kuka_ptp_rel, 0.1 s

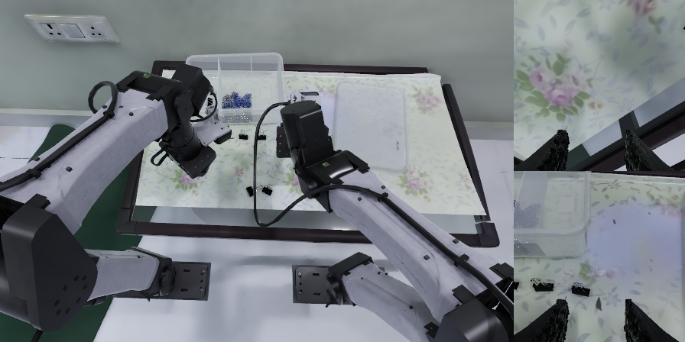R joints 27 71 38 -9 18 16, 330 -95 132, 76 3 -64, 4 -100 1, 38. L joints -16 86 64 -68 2 24, 239 128 109, -1 -3 -100, -65 -76 3, 39. Camera 6 -13 662, 38 1 -93, 3 -100 0

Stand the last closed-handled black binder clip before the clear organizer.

R: PTP_REL {A1 -2.11, A2 -1.31, A3 0.94, A4 -2.90, A5 -2.12, A6 -2.15}
R: GRIP(37.6)
L: PTP_REL {A1 -1.61, A2 1.32, A3 0.55, A4 -0.51, A5 -0.47, A6 -0.86}
L: GRIP(39.0)
